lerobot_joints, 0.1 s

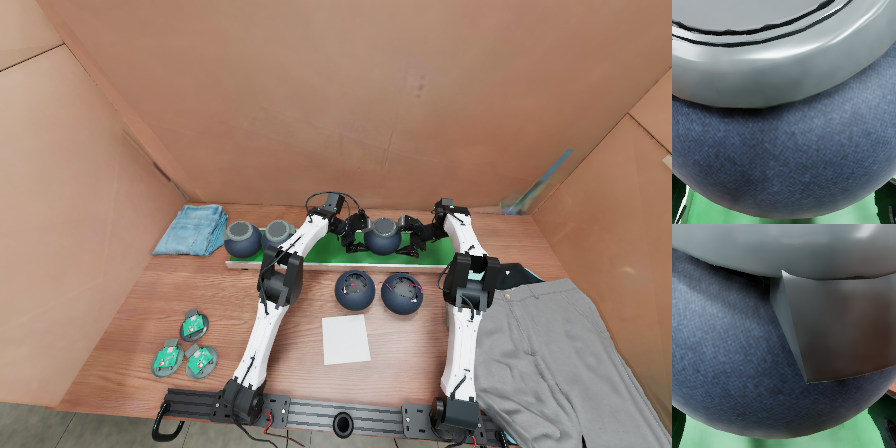R joints -7 147 132 -69 -50 -90, 521 -179 97, 16 75 -65, 99 -12 10, 94. L joints -18 147 130 -42 45 58, 524 -54 100, 12 -79 -60, -99 -6 -11, 94. Camera -46 13 850, 64 5 -76, 6 -100 -1
{"right_j1.pos": -6.5, "right_j2.pos": 146.8, "right_j3.pos": 131.9, "right_j4.pos": -69.5, "right_j5.pos": -49.7, "right_j6.pos": -89.5, "right_grip.pos": 100, "left_j1.pos": -17.8, "left_j2.pos": 147.4, "left_j3.pos": 130.3, "left_j4.pos": -42.0, "left_j5.pos": 45.0, "left_j6.pos": 57.7, "left_grip.pos": 100}

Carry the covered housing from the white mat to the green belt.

{"right_j1.pos": -4.5, "right_j2.pos": 148.0, "right_j3.pos": 131.5, "right_j4.pos": -67.6, "right_j5.pos": -58.0, "right_j6.pos": -92.0, "right_grip.pos": 99, "left_j1.pos": -20.0, "left_j2.pos": 148.2, "left_j3.pos": 129.0, "left_j4.pos": -38.4, "left_j5.pos": 51.1, "left_j6.pos": 58.5, "left_grip.pos": 100}
